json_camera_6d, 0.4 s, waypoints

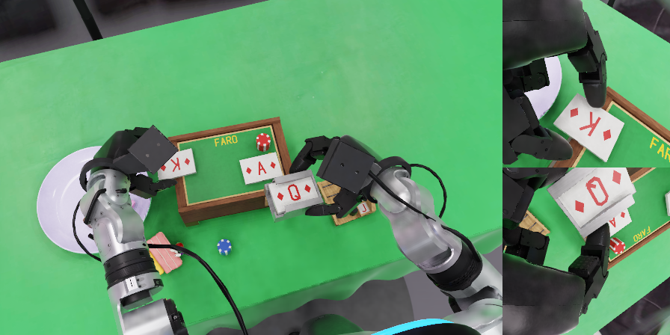R 77 32 644, -67 48 56, -29 -87 39, 53, tips 12 48 133, 11 111 128, -32 41 64. L -138 -2 726, 63 22 75, 20 88 -43, 45, tips 2 -57 124, 3 -111 132, -39 -44 57. Camera 771, 0 -40 -92
{"right": {"position": [0.077, 0.032, 0.644], "rotation": [-0.678, -0.097, -0.728, -0.294, -0.872, 0.391], "gripper": 0.053, "thumb": [0.012, 0.048, 0.133], "index": [0.011, 0.111, 0.128], "middle": [-0.032, 0.041, 0.064]}, "left": {"position": [-0.138, -0.002, 0.726], "rotation": [0.750, -0.425, -0.507, 0.204, 0.878, -0.433], "gripper": 0.045, "thumb": [0.002, -0.057, 0.124], "index": [0.003, -0.111, 0.132], "middle": [-0.039, -0.044, 0.057]}}

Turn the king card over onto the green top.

{"right": {"position": [0.077, 0.032, 0.645], "rotation": [-0.678, -0.099, -0.728, -0.295, -0.871, 0.392], "gripper": 0.036, "thumb": [0.012, 0.048, 0.133], "index": [0.011, 0.111, 0.128], "middle": [-0.032, 0.041, 0.064]}, "left": {"position": [-0.148, -0.008, 0.723], "rotation": [0.734, -0.409, -0.543, 0.206, 0.895, -0.395], "gripper": 0.061, "thumb": [0.001, -0.053, 0.124], "index": [0.001, -0.116, 0.133], "middle": [-0.039, -0.044, 0.057]}}
